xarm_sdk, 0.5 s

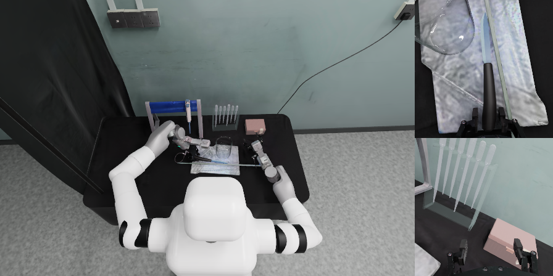R 590 -218 98, 94 33 -11, 35 -87 36, 70. L 496 91 34, -2 -43 -90, -99 16 -5, 32. Camera -136 5 1222, 54 2 -84, 3 -100 0
right.set_servo_cartesian([590.4, -218.2, 98.2, 107.0, -68.2, 93.8])
right.set_gripper_position(850)
left.set_servo_cartesian([495.9, 90.9, 33.9, -176.7, -25.4, -100.4])
left.set_gripper_position(387)

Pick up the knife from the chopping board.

left.set_servo_cartesian([495.8, 90.0, 22.1, -176.8, -24.9, -100.7])
left.set_gripper_position(375)
